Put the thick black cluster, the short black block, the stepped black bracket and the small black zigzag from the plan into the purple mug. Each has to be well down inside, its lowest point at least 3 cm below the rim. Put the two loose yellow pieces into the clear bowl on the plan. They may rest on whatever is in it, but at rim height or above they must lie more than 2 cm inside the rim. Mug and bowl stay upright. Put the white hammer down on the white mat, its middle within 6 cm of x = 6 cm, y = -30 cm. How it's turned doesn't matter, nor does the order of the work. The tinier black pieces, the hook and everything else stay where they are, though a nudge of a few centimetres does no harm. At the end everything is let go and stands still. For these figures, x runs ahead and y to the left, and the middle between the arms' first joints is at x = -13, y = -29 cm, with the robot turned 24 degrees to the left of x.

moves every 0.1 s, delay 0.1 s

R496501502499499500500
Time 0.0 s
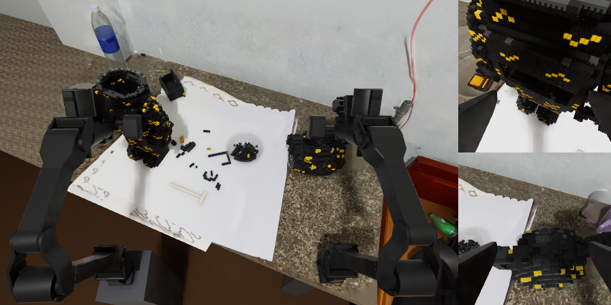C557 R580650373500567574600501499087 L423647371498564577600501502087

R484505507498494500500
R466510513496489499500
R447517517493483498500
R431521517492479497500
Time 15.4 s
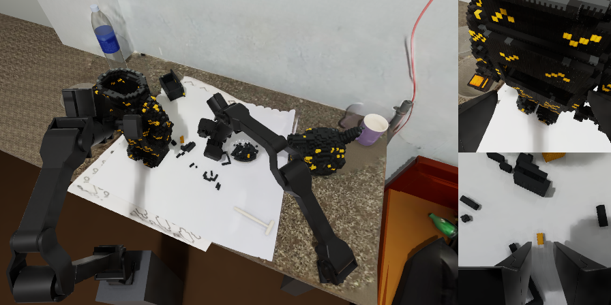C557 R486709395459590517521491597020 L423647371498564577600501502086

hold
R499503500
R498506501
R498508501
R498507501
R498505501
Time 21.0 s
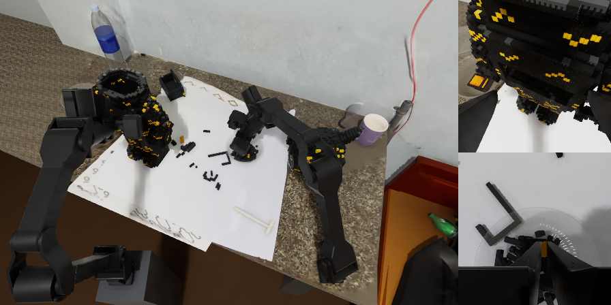C557 R515702395462591519543499590004 L423647371498564577600501502087

R502500499
hold
hold
hold
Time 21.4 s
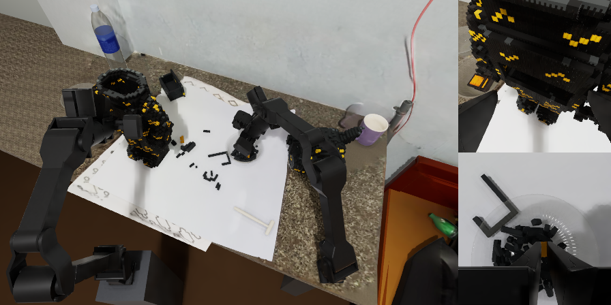C557 R517702395463591519545500589004 L423647371498564577600501502087

hold
R501501500
R501504500
R500504500
R499505500
R499505500
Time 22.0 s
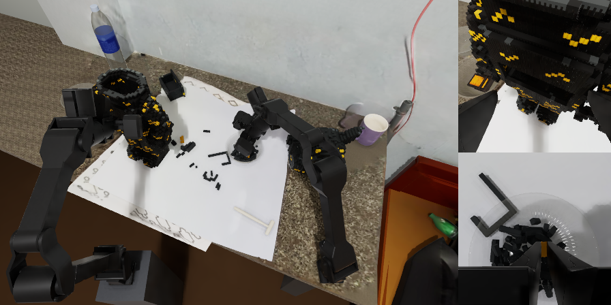C557 R517703395463591519545500589004 L423647371498564577600501502087

R500506500
R500505500
R500505500
R500505500
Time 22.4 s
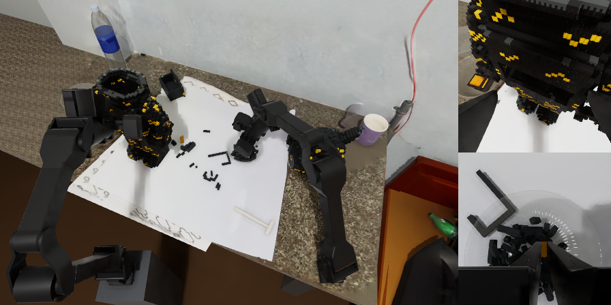C557 R517705395463591519545500589004 L423647371498564577600501502087

R500505500
R500505500
R500504500
R500502499
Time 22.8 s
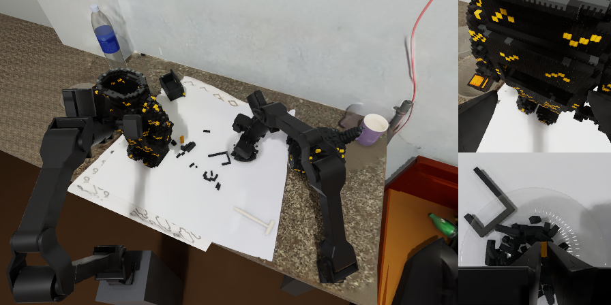C557 R517707395463591519545500589004 L423647371498564577600501502087

hold
hold
hold
hold
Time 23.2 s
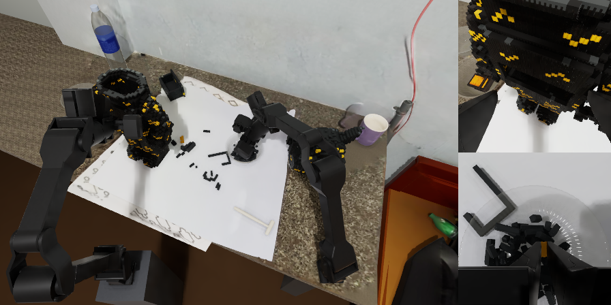C557 R517707395463591519545500589004 L423647371498564577600501502087

R499500500500500500514
R499500500500500500509
R500500500500500500505
hold
R500500500500500500505
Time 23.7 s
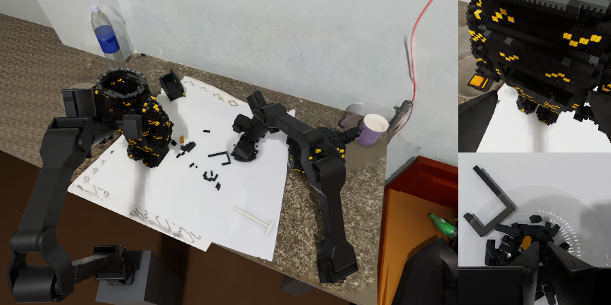C557 R517707395463591519545500589011 L423647371498564577600501502087

hold
hold
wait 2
R500494500
R500488500
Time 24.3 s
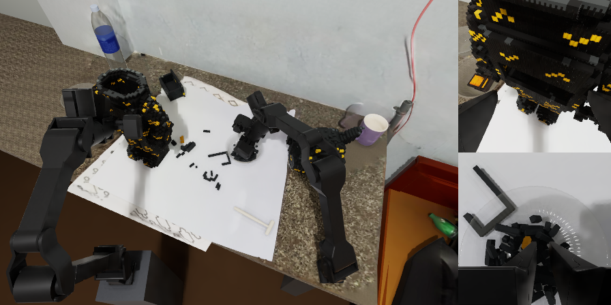C557 R517707395463591519545500589012 L423647371498564577600501502087

R501485500
R501487500
R500488499
R500486499
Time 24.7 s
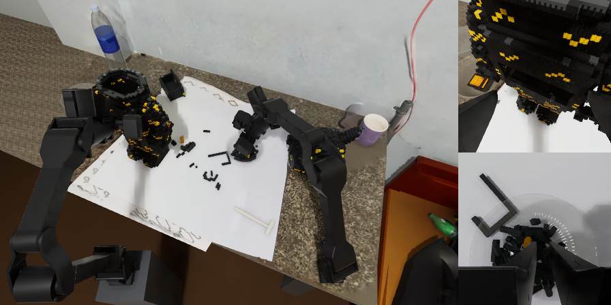C557 R517702395463591519545500589012 L423647371498564577600501502087

R500485499
R500485499
R500490499
R500490500
